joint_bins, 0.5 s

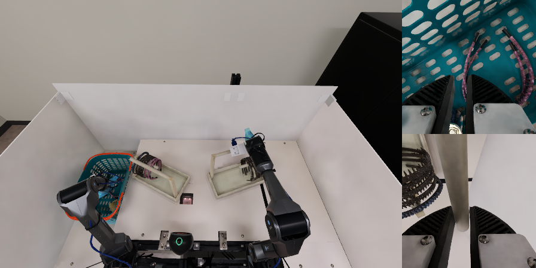R joints 9 91 -85 -24 58 -84, 429 -295 241, 57 -25 -78, 82 28 50, 17. L joints 30 116 -51 44 14 -69, 299 518 -69, 18 32 -93, 85 -53 -1, 15. Camera -61 -38 923, 64 0 -77, 1 -100 1

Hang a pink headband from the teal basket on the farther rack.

128 128 128 128 128 128 0 129 134 125 131 128 123 42
